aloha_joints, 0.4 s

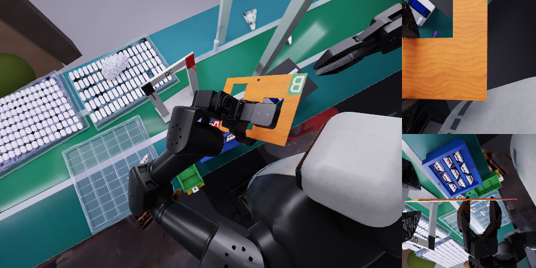R joints 15 -71 -54 -130 -41 -17 90, 272 -223 530, 16 73 -66, 46 54 71, 28. L joints -56 32 -42 -137 17 46 -94, 224 -39 404, -45 -54 -71, -62 76 -19, 78. Camera 227 192 927, 16 -10 -98, -53 -85 0
[-0.984, 0.556, -0.727, -2.384, 0.292, 0.797, -1.648, 0.84, 0.255, -1.240, -0.949, -2.266, -0.722, -0.294, 1.574, 0.30]

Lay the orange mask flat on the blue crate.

[-0.984, 0.556, -0.726, -2.384, 0.292, 0.797, -1.648, 0.39, 0.256, -1.241, -0.937, -2.280, -0.706, -0.295, 1.557, 0.30]
